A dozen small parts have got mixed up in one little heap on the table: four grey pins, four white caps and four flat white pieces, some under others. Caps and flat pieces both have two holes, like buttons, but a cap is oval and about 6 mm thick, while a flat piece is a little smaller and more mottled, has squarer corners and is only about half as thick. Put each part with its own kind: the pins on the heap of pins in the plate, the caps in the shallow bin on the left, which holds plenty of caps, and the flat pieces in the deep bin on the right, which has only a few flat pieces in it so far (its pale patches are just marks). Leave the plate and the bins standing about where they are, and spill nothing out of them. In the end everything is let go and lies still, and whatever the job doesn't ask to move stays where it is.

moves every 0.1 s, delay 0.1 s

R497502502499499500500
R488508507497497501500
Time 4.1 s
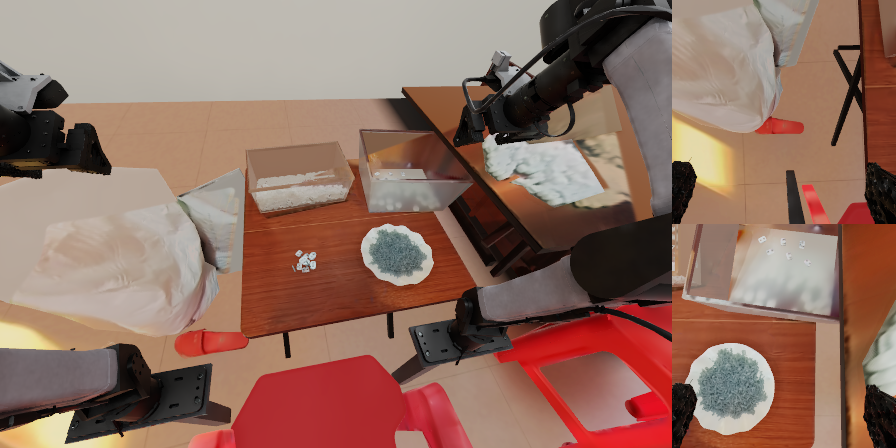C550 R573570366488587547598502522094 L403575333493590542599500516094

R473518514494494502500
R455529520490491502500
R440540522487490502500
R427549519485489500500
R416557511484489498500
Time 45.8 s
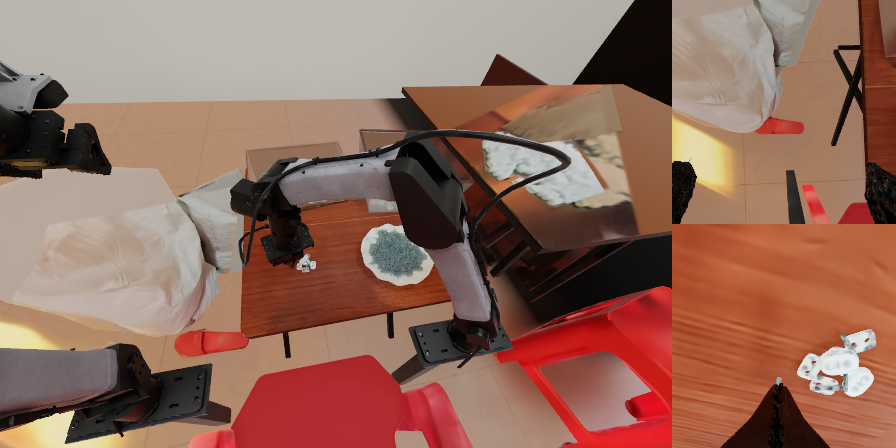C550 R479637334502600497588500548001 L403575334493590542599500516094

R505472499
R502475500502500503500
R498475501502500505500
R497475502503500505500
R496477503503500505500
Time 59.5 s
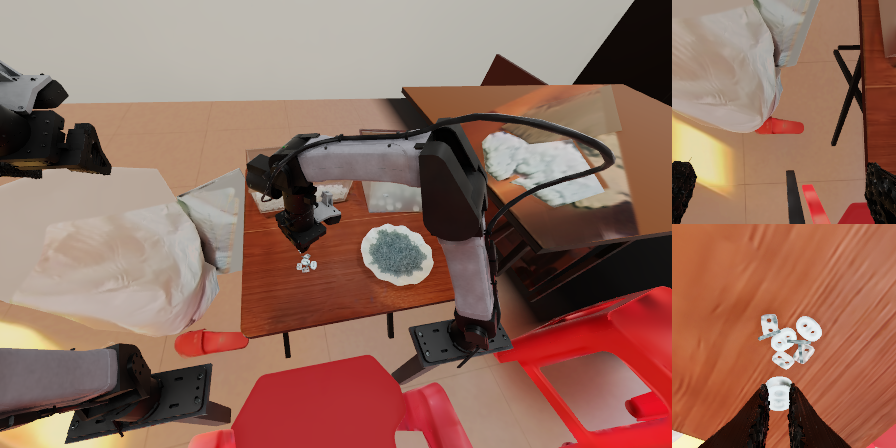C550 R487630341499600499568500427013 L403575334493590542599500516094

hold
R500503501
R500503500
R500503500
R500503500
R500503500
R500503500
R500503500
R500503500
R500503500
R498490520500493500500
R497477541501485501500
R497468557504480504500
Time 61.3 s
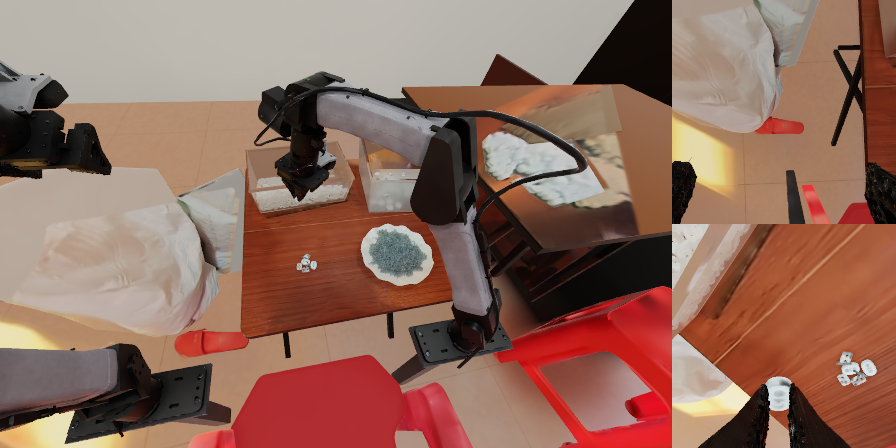C550 R484612366484598510585518450013 L403575334493590542599500516094

R499497544512474501500
R496500547514474501500
R493504550515474501500
R492507552517474502500
R490511555518474502500
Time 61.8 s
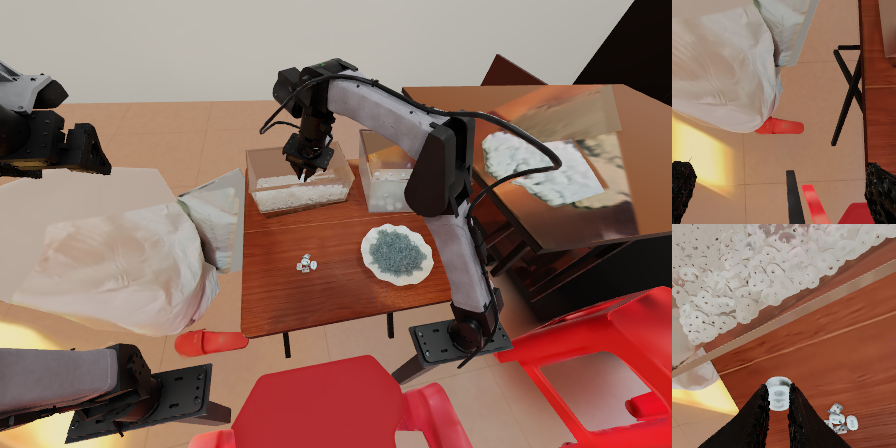C550 R485610381479596517596524483013 L403575334493590542599500516094

R489515555519474501500
R487522554518474500500
R486526552518474499500
R486527551517476499500
R487527551517477499500
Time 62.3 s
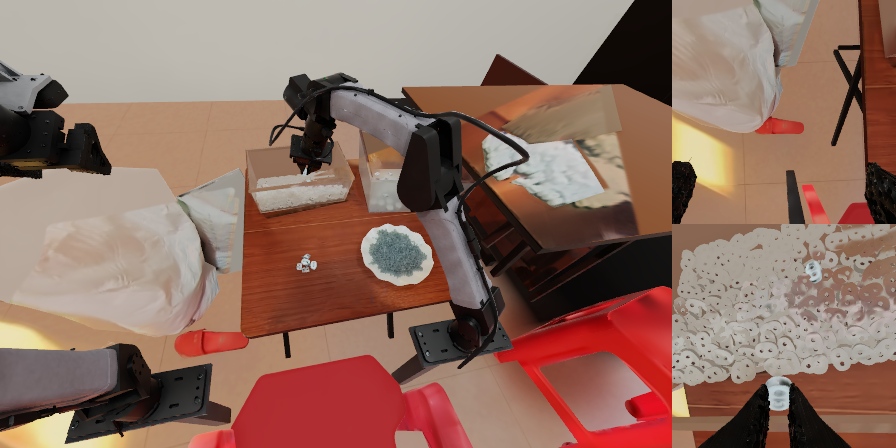C550 R484620395476594523596521516013 L403575334493590542599500516094

R487527546514484500500
R488526540511490502500
R489521533509495503500
R490518526508497503500
R491515522507499504500
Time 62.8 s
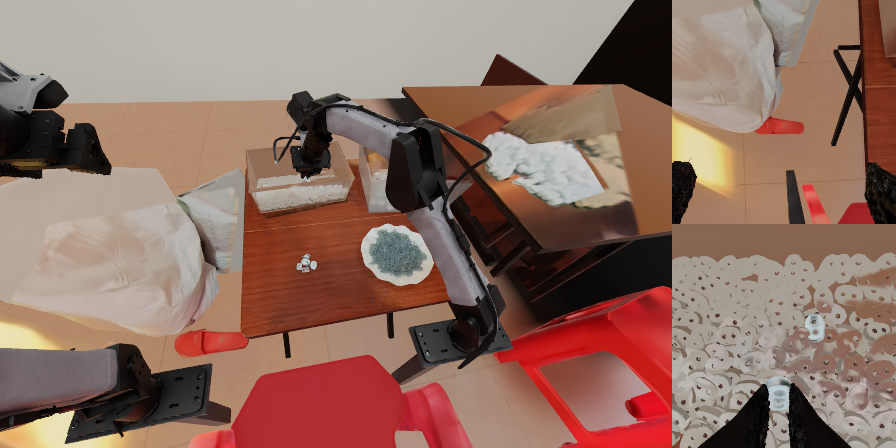C550 R483631404475593526594516531013 L403575334493590542599500516094

R492514519506500504500
R494517516504500503500
R496521514503500502500
R497523513
R497523512
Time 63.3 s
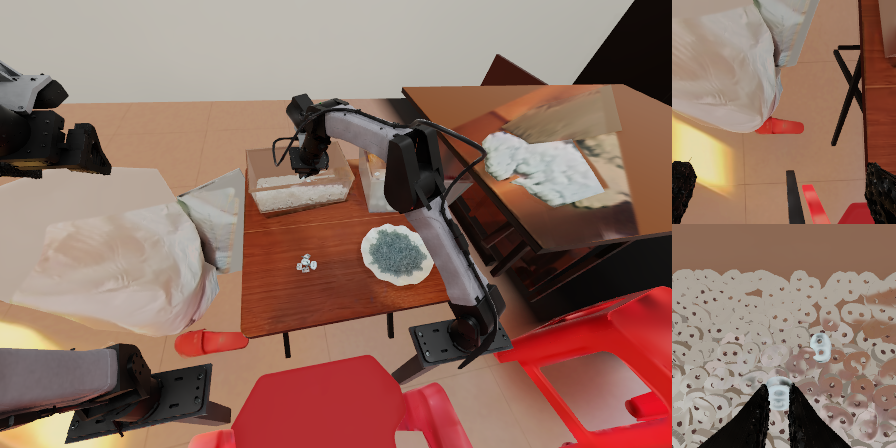C550 R482632406473592528593517533013 L403575334493590542599500516094

R497520512
R497518512
R497518511
R498517511502501502522
R497514511502501502522
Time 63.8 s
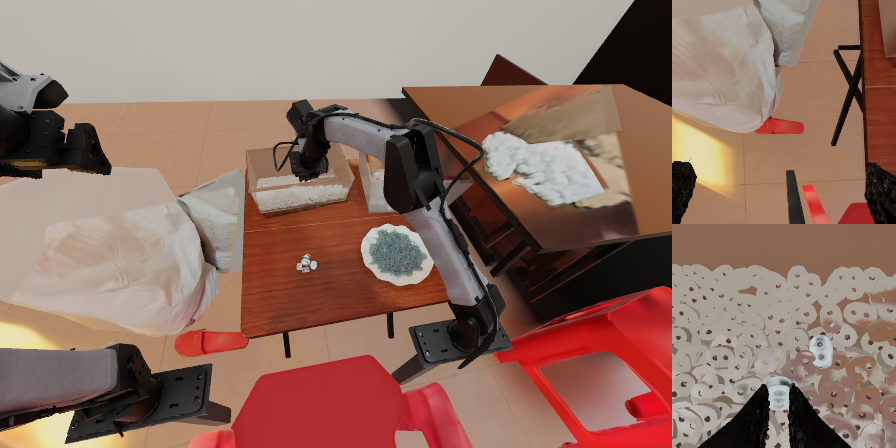C550 R482636406474593527593517533022 L403575334493590542599500516094

R497511512502501502513
R497511511502501502500
R497509512503501502500
R496506512503501503500
R496504511503501503500
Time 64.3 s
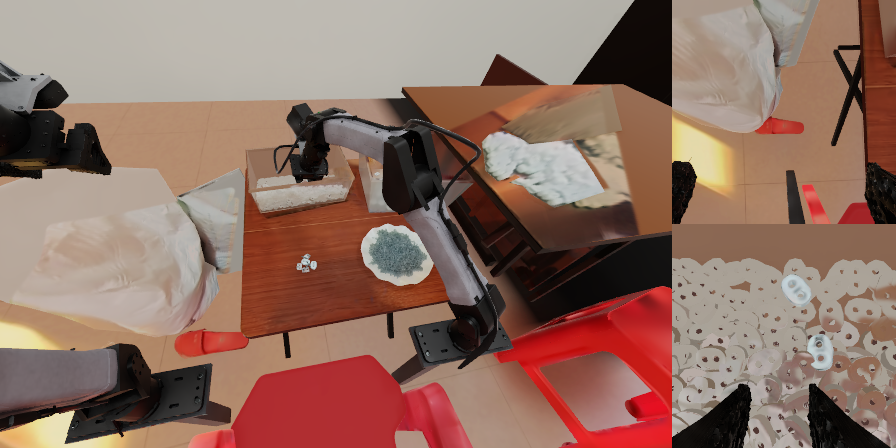C550 R482638406474593527593516532034 L403575334493590542599500516094

R497502509503501502500
R497500505
R497499502
hold
hold
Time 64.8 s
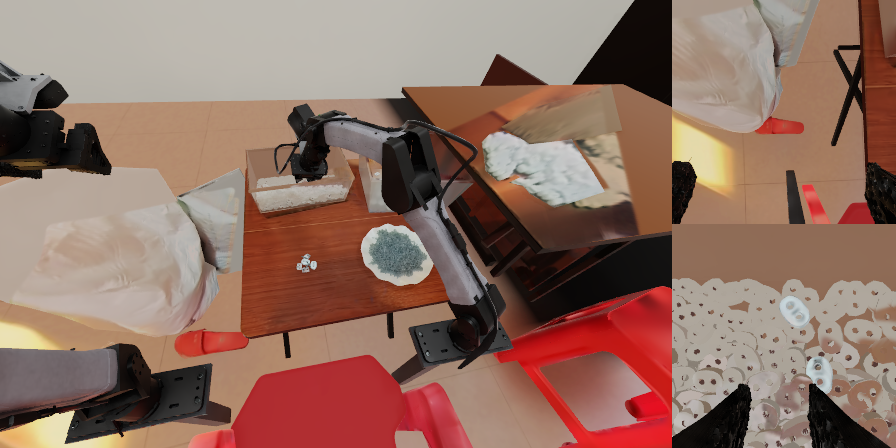C550 R481638409472591530593518532034 L403575334493590542599500516094

R501501498
R501501498
R501501498
R501501498
R501501498
R500501498
R500501498
R501501498
R501501498
R501479495500500501500
R501456492501500502500
R504440478500496500500
R504423466501493499500
R501426472503493501500
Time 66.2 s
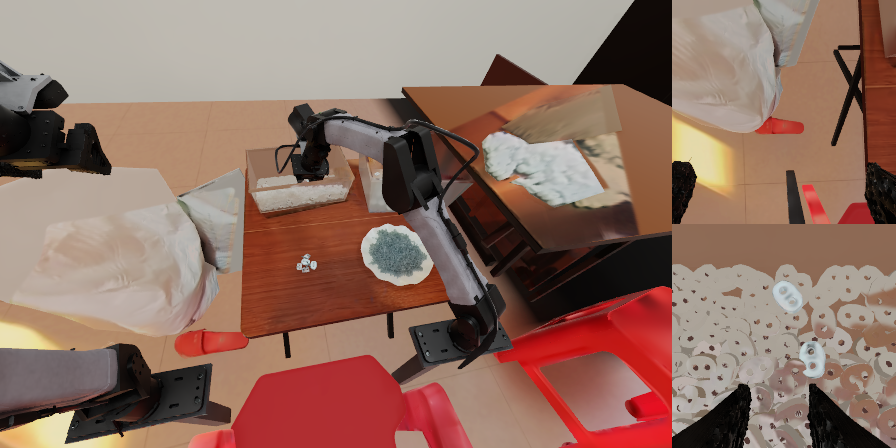C550 R483636406475593527594516532034 L403575334493590542599500516094

R500429464503487499500
R504441457501482495500
R508456452498478490500
R508462450498475489500
R509468451498474489500
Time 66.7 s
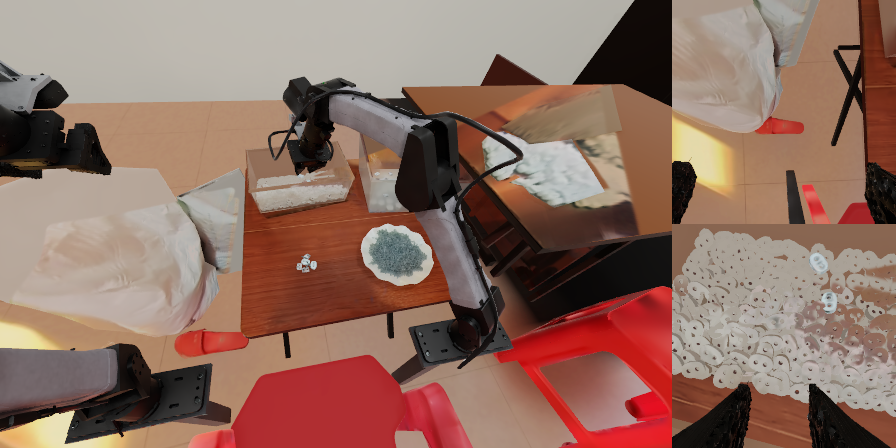C550 R483618392477595522587510548034 L403575334493590542599500516094

R509470452498474490500
R511473452498474490500
R512478451497473490500
R513482450496473489500
R513483451496473490500
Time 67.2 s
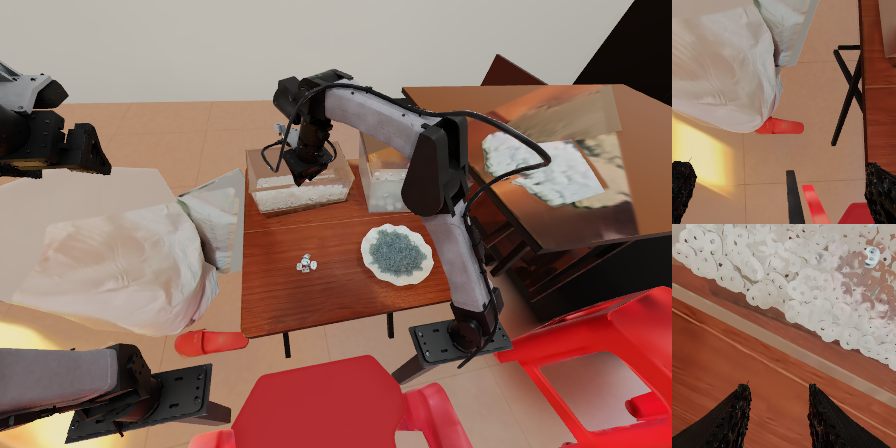C550 R485615377484598512570503572034 L403575334493590542599500516094

R513483451496473491500
R514483451496473491500
R513484451496473492500
R513487451496472492500
R514492452497472493500
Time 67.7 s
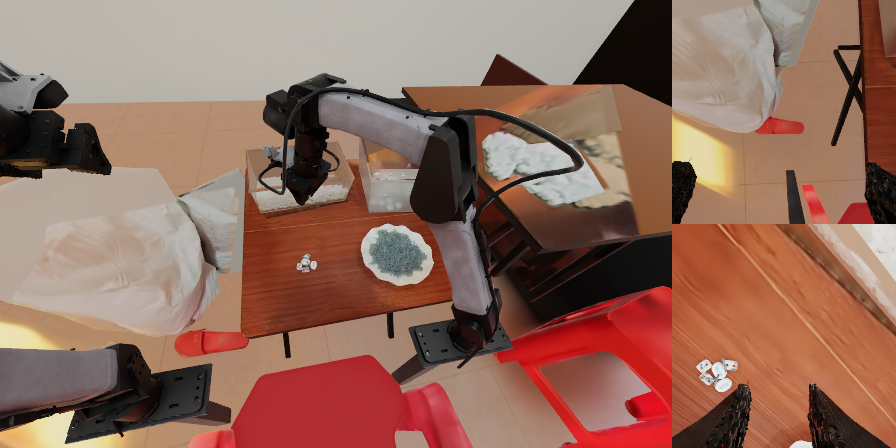C550 R487615360493600503545500589034 L403575334493590542599500516094

R514496453497472494500
R513501456498472497500
R508503461500472500500
R504509469502473503500
R499514476503475505500
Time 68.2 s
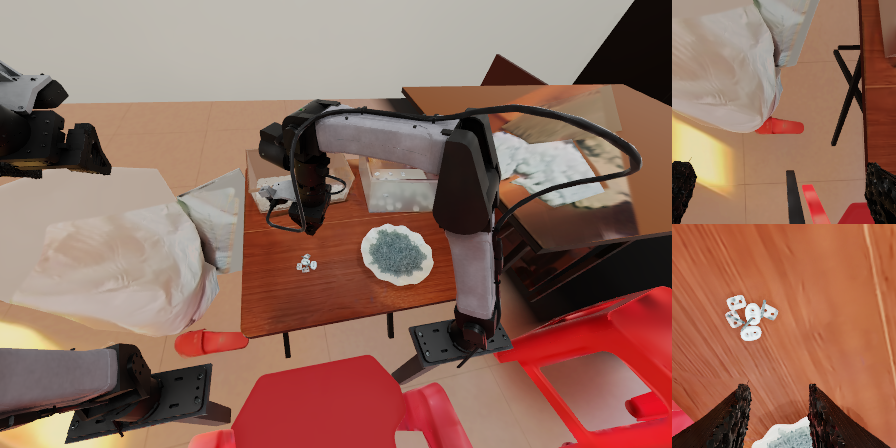C550 R494622343503600497514502599034 L403575334493590542599500516094

R496520487504482507500
R493522496504489508500
R491512501504493508500
R490507500504495508500
R490505498503496507500
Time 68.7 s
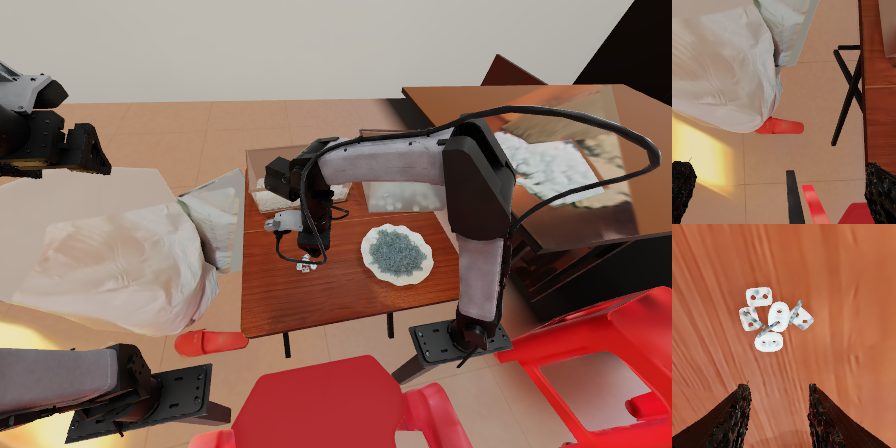C550 R495634340502600498502502600034 L403575334493590542599500516094

R494507494502497505500
R494500495501497505500
R495499496501498505500
R495499497501498504500
R497500495500498503500
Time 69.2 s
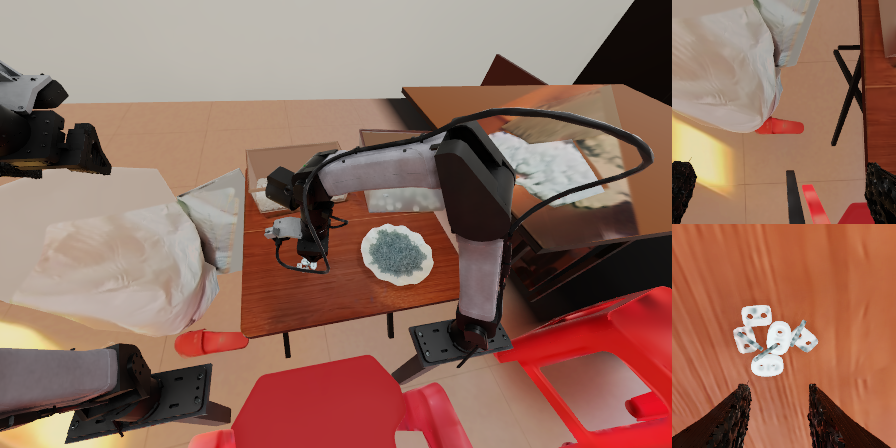C550 R494640339499600500501500600034 L403575334493590542599500516094

R497498495500498503500
R497500495500498503500
R498501495
R497500495
R497499495
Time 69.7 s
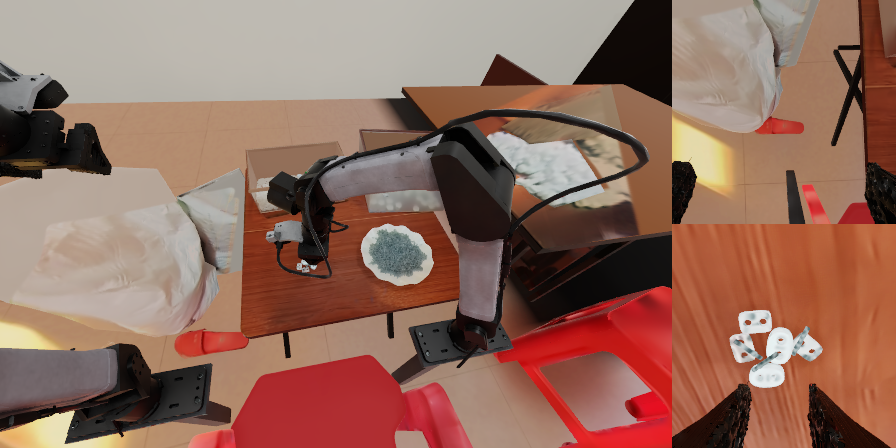C550 R494642339498600501500499600034 L403575334493590542599500516094

R497499495
R498498495
R499497495
R499497495
R499497494
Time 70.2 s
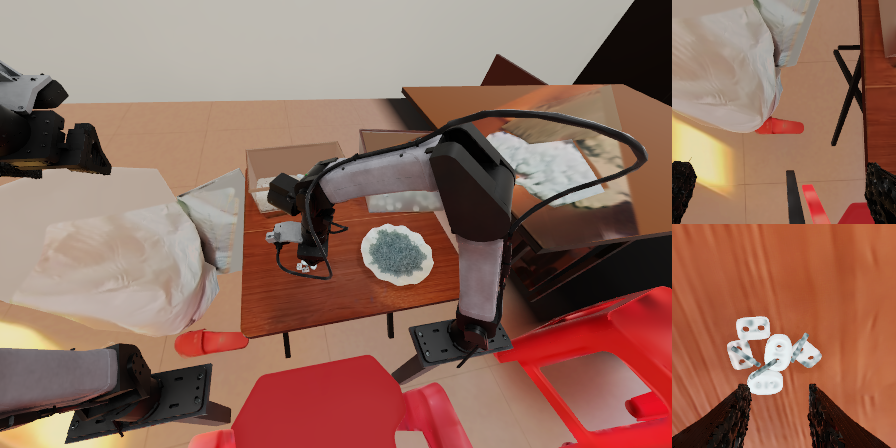C550 R494643339497600502500498600034 L403575334493590542599500516094

R500496494
R500497494
R500496496
R500496498
R500495499
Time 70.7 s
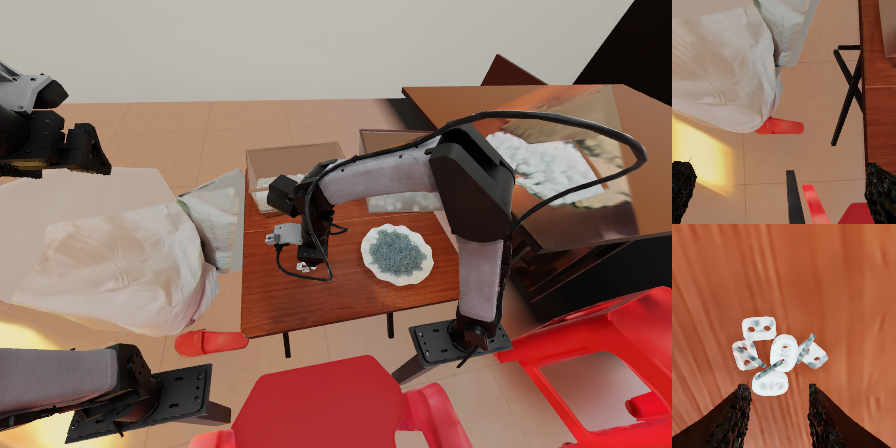C550 R494643338497600501499499600034 L403575334493590542599500516094

R500495499
R500495499
R500496498
R500497498
R501499498
hold
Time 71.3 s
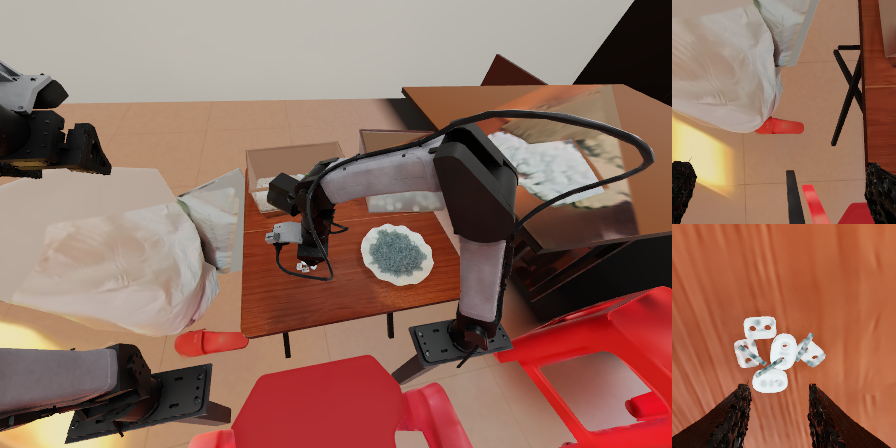C550 R493642338496600502499498600034 L403575334493590542599500516094

hold
hold
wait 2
R501505500499500498500
R502509499499500497500
R503514498498500496500
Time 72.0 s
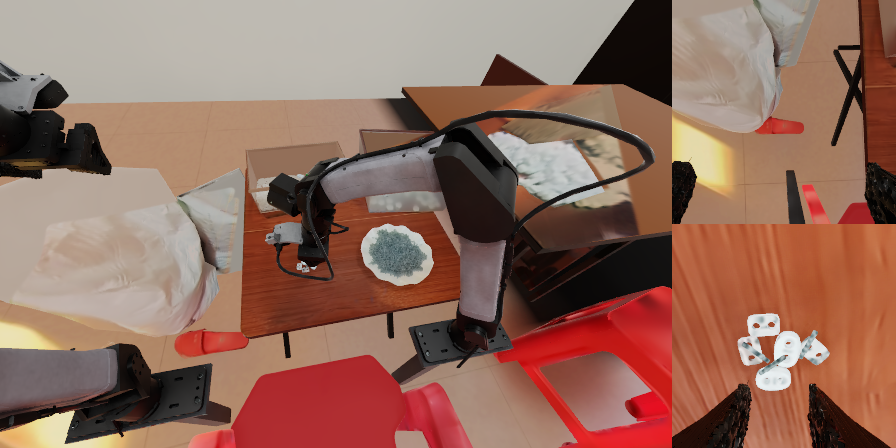C550 R494642338497600501499499600034 L403575334493590542599500516094

R504518498498500495500
R505522498497500494500
R506526497496500493500
R506525497496500493500
R506522497497500494500
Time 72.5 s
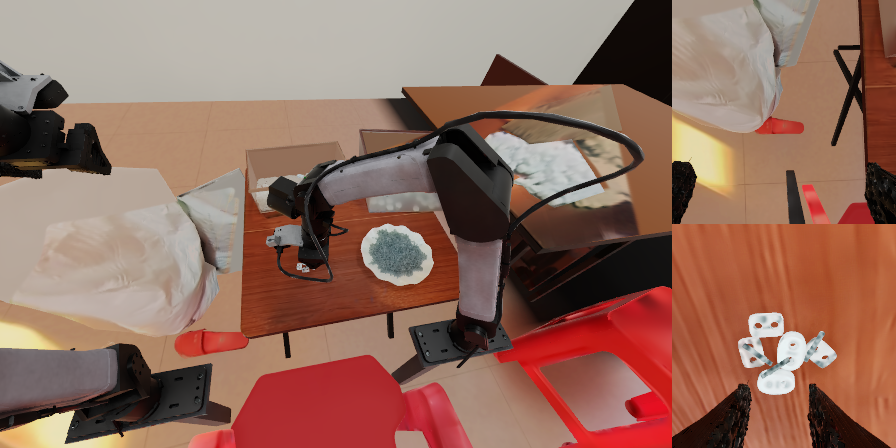C550 R495645337500600499499501600034 L403575334493590542599500516094

R505518498498500495500
R504516498498500495500
R504516498498500495495
R504516499498500495495
R504515499498500496494
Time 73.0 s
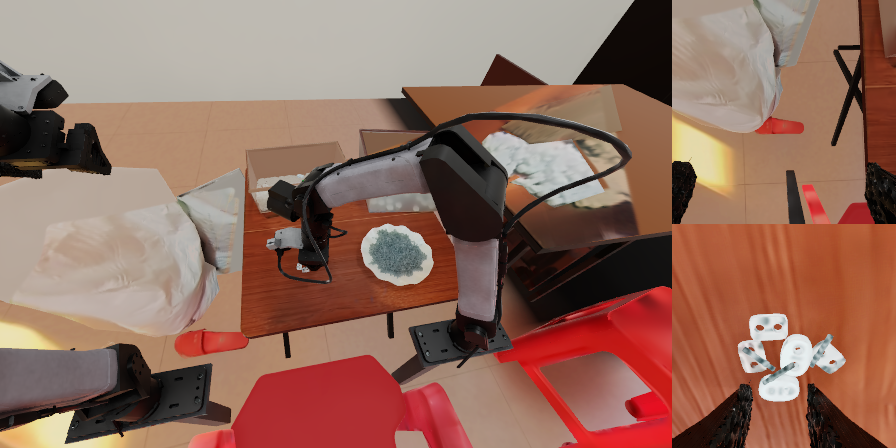C550 R495646337501600499498502600030 L403575334493590542599500516094

R504514499498500496494
R503511500499500497494
R502509501499500498494
R502509501500500498494
R502509501500501498494
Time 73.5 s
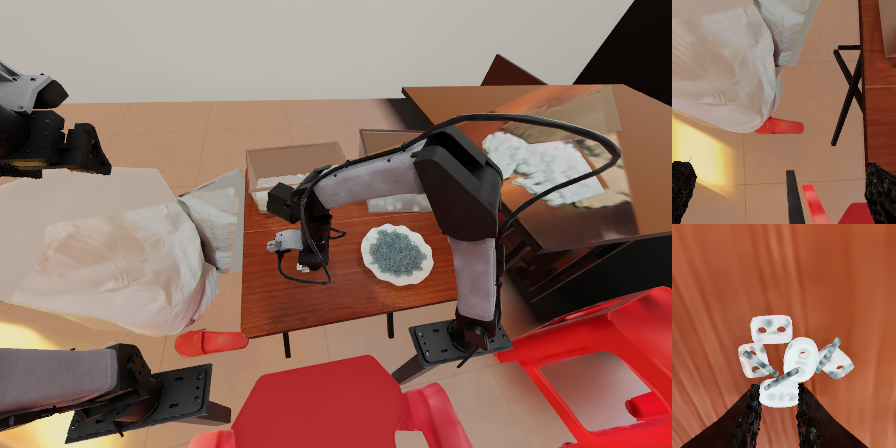C550 R495647337502600497498503600020 L403575334493590542599500516094

R503509500500501498494
R503509500500501498495
R503509500500501498495
R501492501500501499507
R500475502501501501500
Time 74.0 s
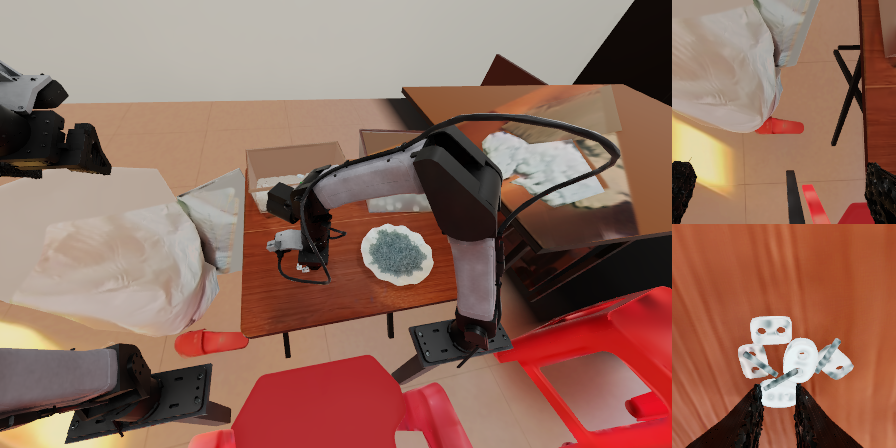C550 R495647337502600497498503600019 L403575334493590542599500516094

R500453502
R498434503
R498440503502501503500
R501455502503501503500
R506473499
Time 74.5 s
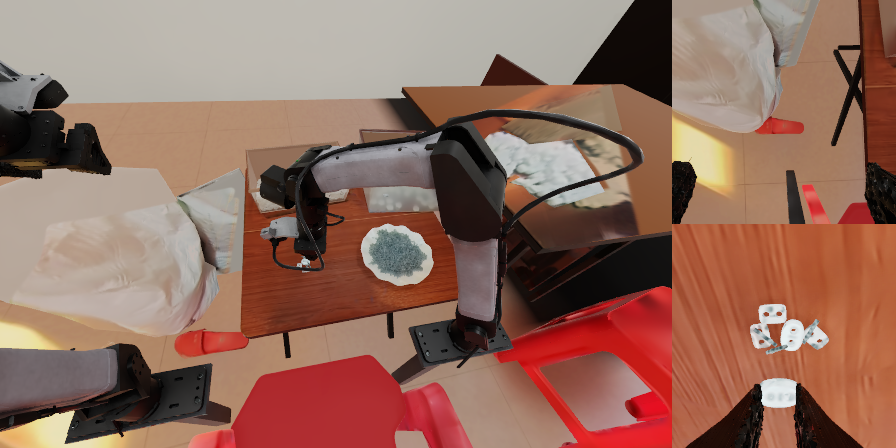C550 R494634337503600497498503600019 L403575334493590542599500516094

R505482500
R502483502502501502500
R500483503503501503500
R498484503503501504500
R497486504503501504500
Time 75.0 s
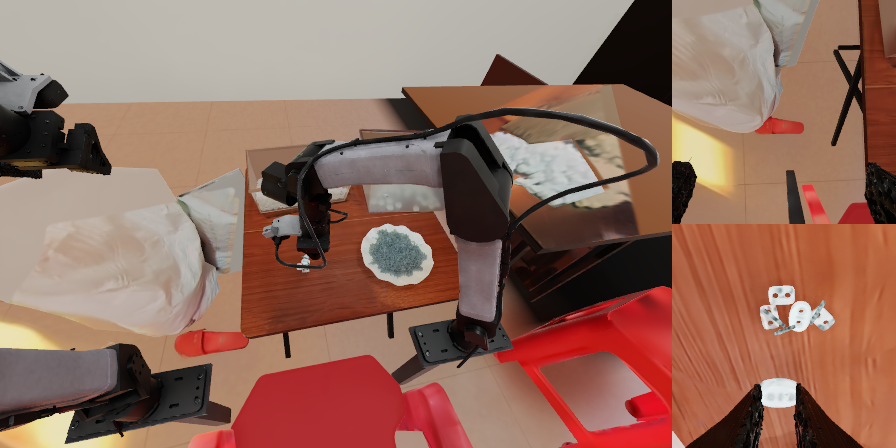C550 R495633336505600496498504600019 L403575334493590542599500516094

R497491503502501503500
R499498502
R500502501
R500502501
R500502501
R500502501
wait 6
R499489520500508500500
R498477540500516500500
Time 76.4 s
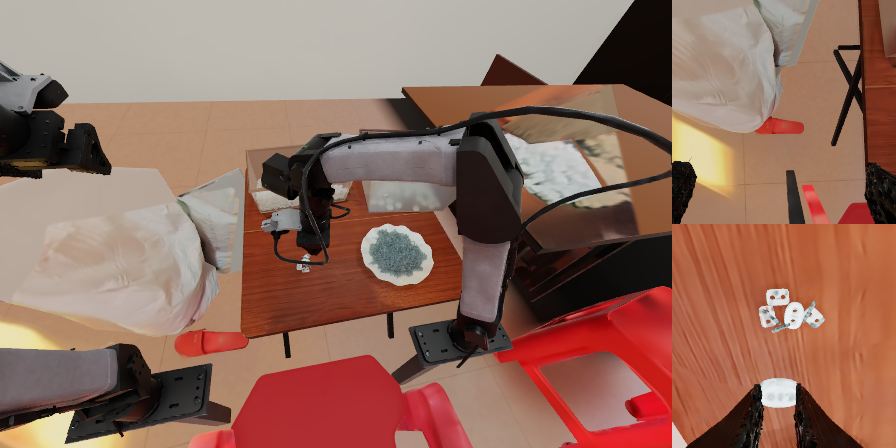C550 R494629337501600498499502600019 L403575334493590542599500516094

R497467557500522501500
R502469561499525499500
R508477550498524499500
R509481542499523501500
R509487534500523502500
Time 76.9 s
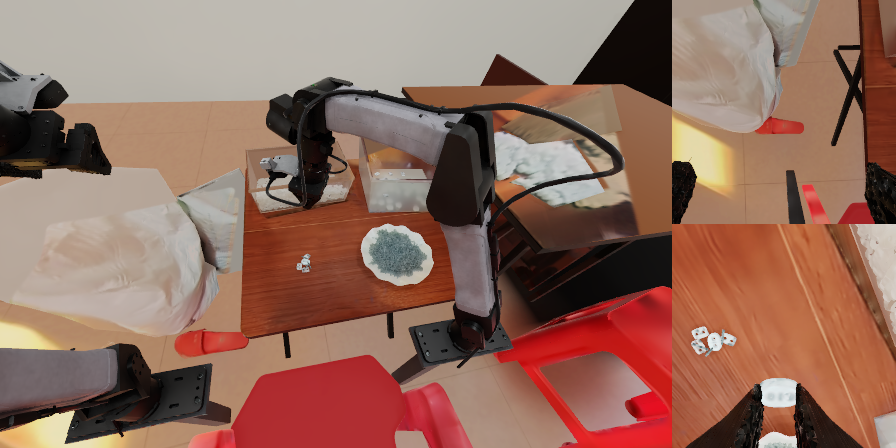C550 R490612362490599506529498596019 L403575334493590542599500516094

R506489533500523504500
R503495534500524505500
R501500536501525506500
R500505538501525507500
R498508540501525508500
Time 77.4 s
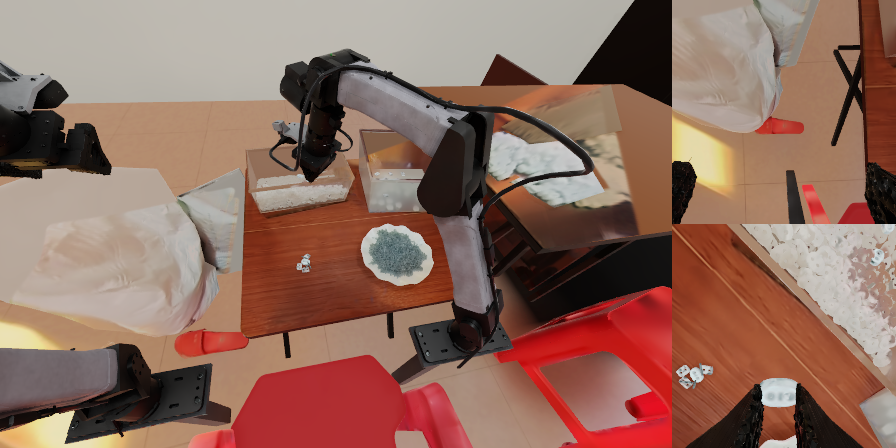C550 R491606375484598513556498583019 L403575334493590542599500516094

R496512544502526509500
R493515548503526511500
R492522548503526511500
R490525548503526512500
R489530547502527512500
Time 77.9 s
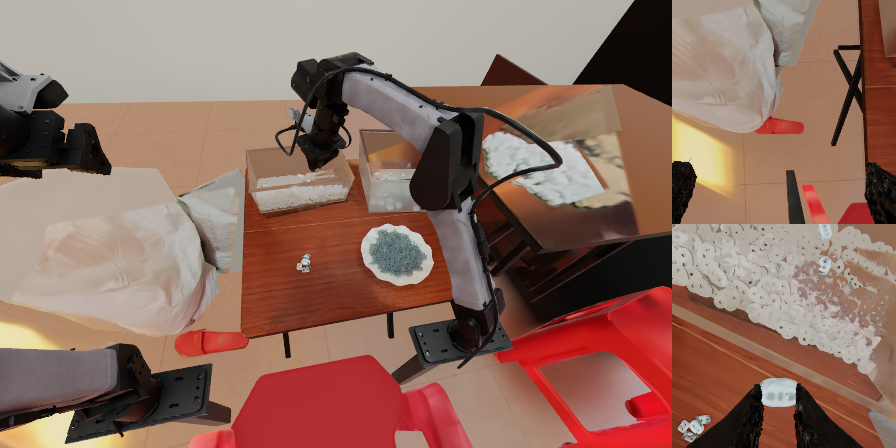C550 R491610389480596520579504561019 L403575334493590542599500516094

R490533547501527512500
R491537545501525511500
R491538544501523510500
R491538539502516508500
R491536533502510505500
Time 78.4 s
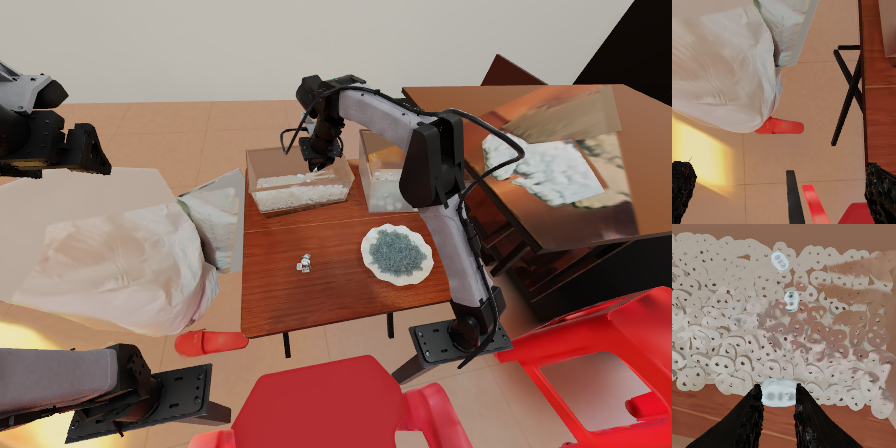C550 R490622402478595524593512536019 L403575334493590542599500516094

R492531527502505504500
R493527521502503503500
R495524516502502502500
R495522514
R497524511
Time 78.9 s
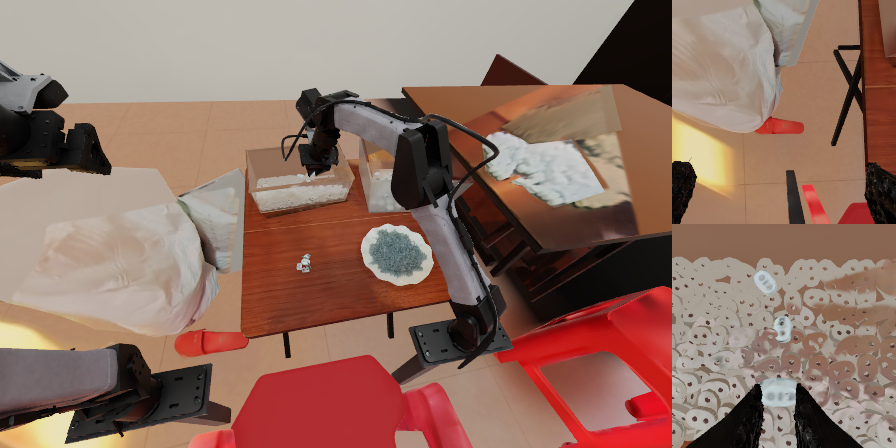C550 R489628406477594526594514532019 L403575334493590542599500516094

R499529508
R500531506498500499500
R500529507
R499524508
R499522508
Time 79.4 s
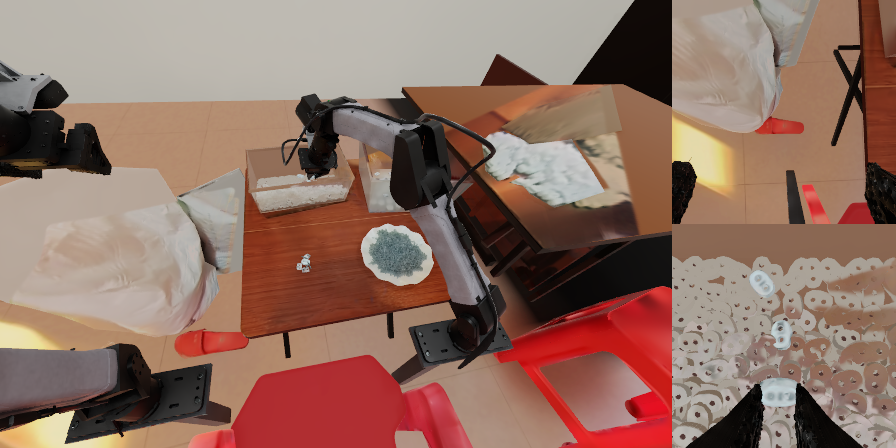C550 R489633406478594525594514532019 L403575334493590542599500516094

R499521508
R499520507500500500514
R500521506499500500510
R500521505499500500505
R500521505
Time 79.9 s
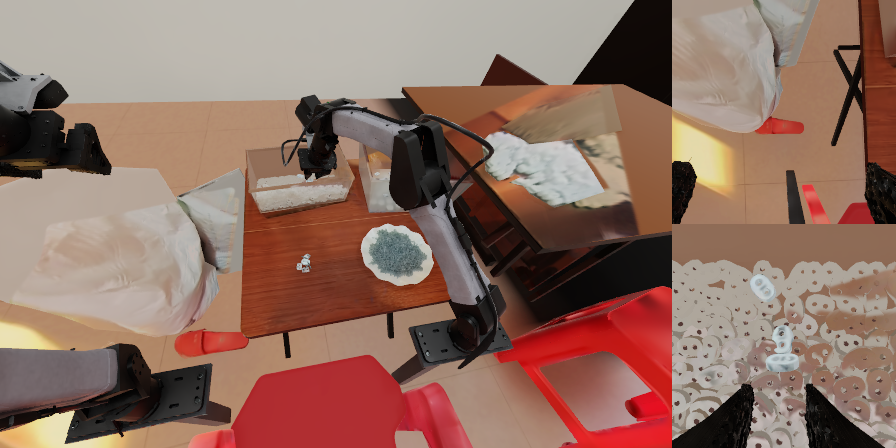C550 R488633407477594526594514532030 L403575334493590542599500516094

R501521505
R501520505
R501518504
R500512502
R499504501
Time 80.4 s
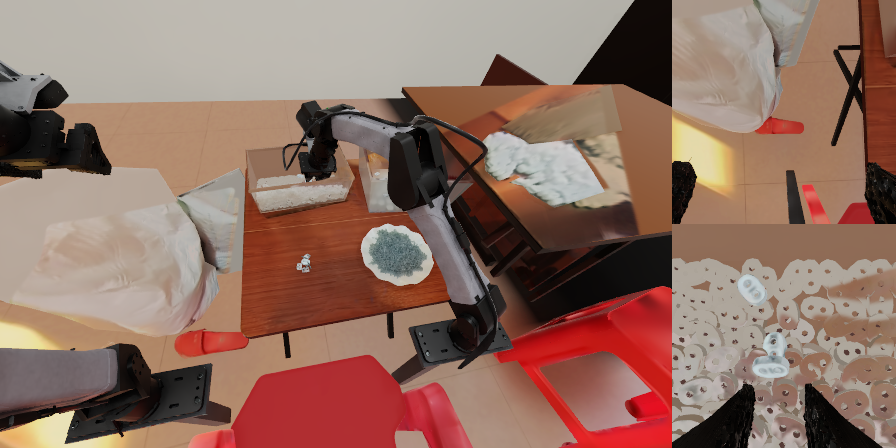C550 R489638408478594525594513531030 L403575334493590542599500516094

R498499500
R498497500
R499498500
R499498499
R500498499
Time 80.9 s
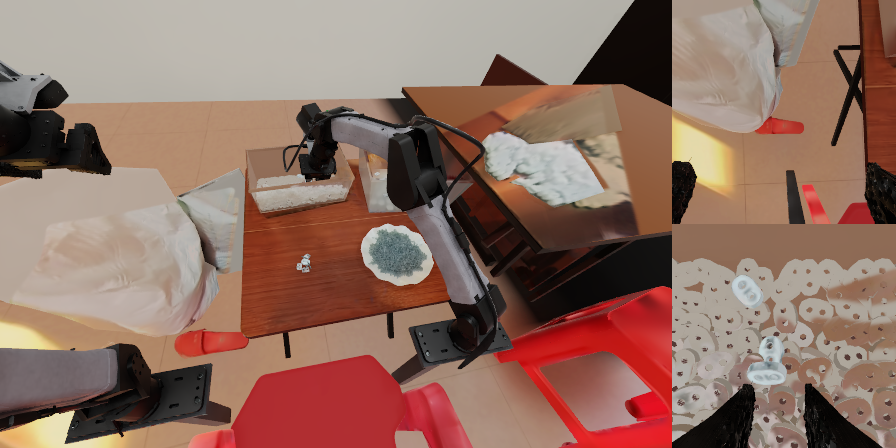C550 R488639409478594526594514531030 L403575334493590542599500516094

R500498500
hold
R500498499
R500498499
R500498499
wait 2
R500476496501500501500
R499454493502500502500
R497439479502496501500
R494424467503491500500
R495433471504492501500
R492438463503486498500
R493449457501482495500
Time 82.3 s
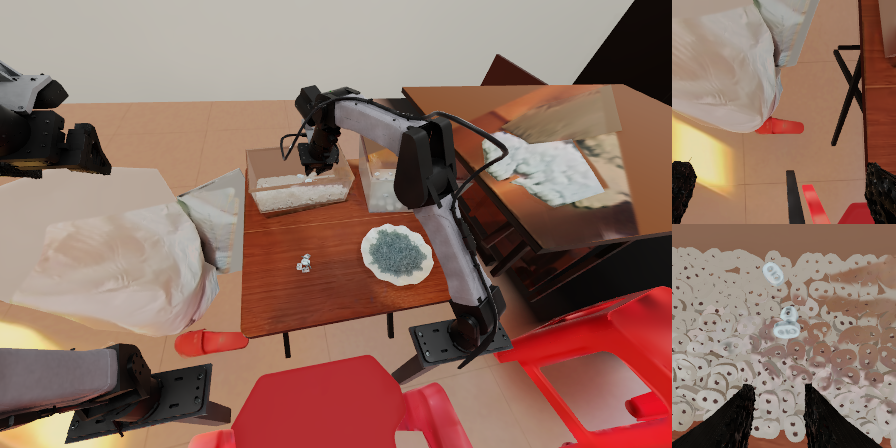C550 R488624403477594525592513536030 L403575334493590542599500516094

R496461453500478492500
R496464452500476491500
R497466454501475492500
R500472455500475491500
R501478455499475491500
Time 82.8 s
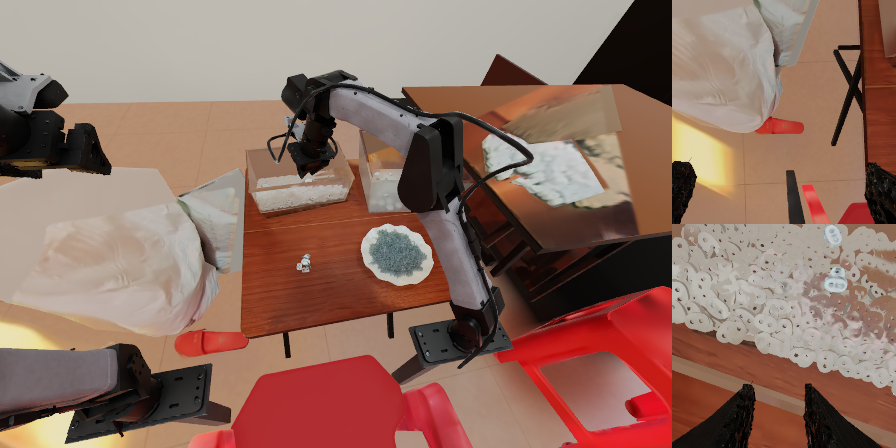C550 R485615386479596518579506561030 L403575334493590542599500516094

R502484454497474490500
R503487453497474490500
R503488452497474490500
R503488452497474491500
R503487453498474492500
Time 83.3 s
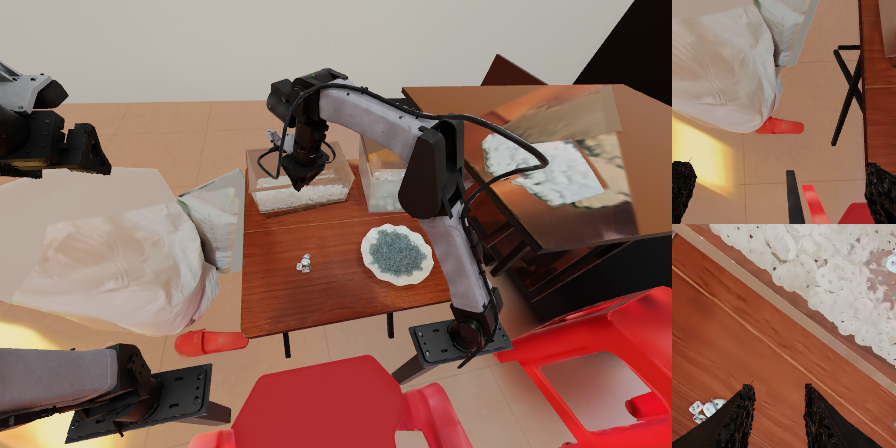C550 R483614372486599509557500582030 L403575334493590542599500516094

R503491454498474492500
R504496455498474492500
R503501458498473493500
R504505460498473493500
R502508464499473495500
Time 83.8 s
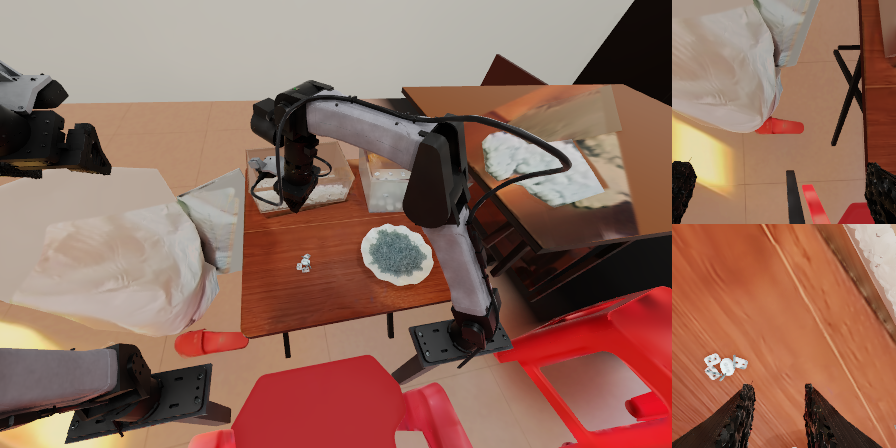C550 R483618356495600501528500596030 L403575334493590542599500516094

R499509467500473496500
R496510469501474499500
R494510471502476501500
R495514473503483504500
R493514477504490505500
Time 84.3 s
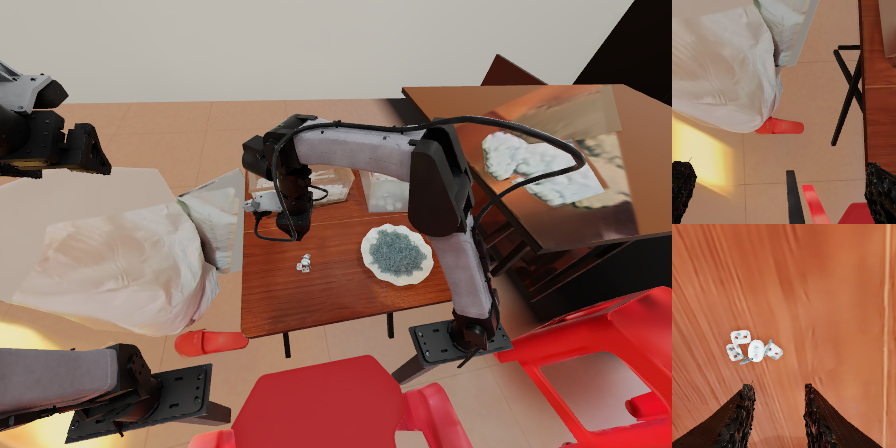C550 R485629343503600497499503600030 L403575334493590542599500516094

R492506485504495506500
R489505492504497506500
R491505495504499506500
R494506494503499505500
R495500494502499504500
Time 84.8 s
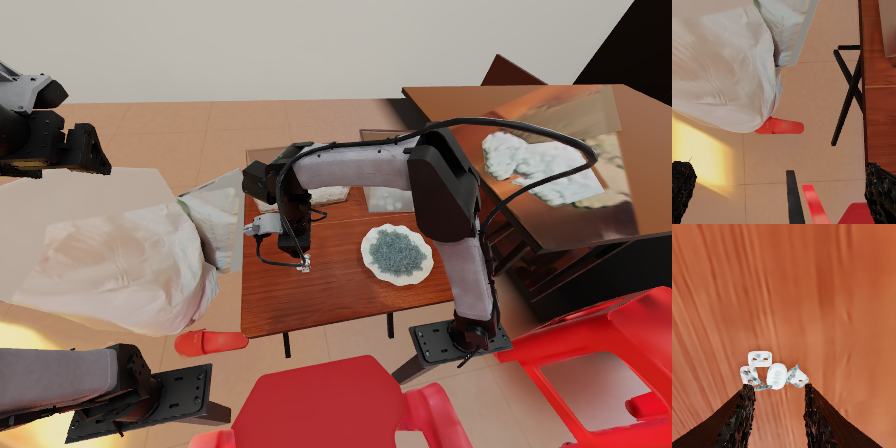C550 R485638339501600498495502600030 L403575334493590542599500516094

R494497495502500504500
R494497496502500504500
R497499494502500503500
R497498494
R497498494
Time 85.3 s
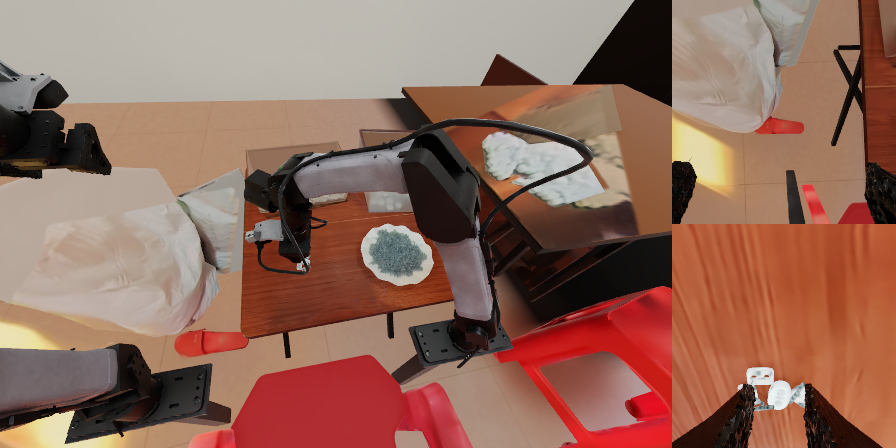C550 R484641338499600499494501600030 L403575334493590542599500516094

R496498496
R498497495
R498496496
R498497495
R498496495
